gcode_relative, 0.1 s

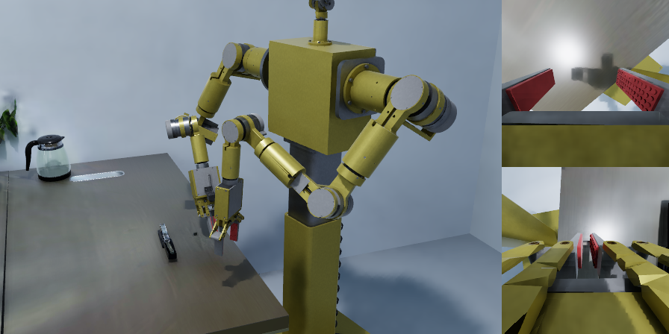R 290 -149 39, 7 43 -90, 98 -18 -1, 11. L 380 80 99, 3 -6 -100, -85 -53 0, 83. Base. Camera 1121 1331 872, -52 -78 -34, -83 55 0

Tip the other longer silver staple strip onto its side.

T1 G91 G1 X-0.9 Y-8.6 Z-2.9 A2.8 B-1.1 C1.0 S4.7
M100 (base) 0.0 0.0 0.1
